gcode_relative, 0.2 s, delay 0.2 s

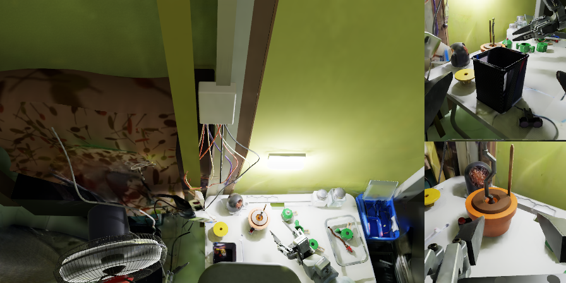R 361 -178 79, 77 53 -37, 59 -80 8, 58. L 189 96 127, 67 -74 -9, -74 -67 0, 101. Camera 15 54 1300, 49 1 -87, 2 -100 0

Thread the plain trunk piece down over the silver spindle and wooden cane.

T1 G91 G1 X-7.8 Y-19.2 Z4.0 A-6.2 B5.1 C1.4 S56.2
T2 G91 G1 X0.0 Y0.0 Z0.0 A0.0 B0.0 C0.0 S101.3
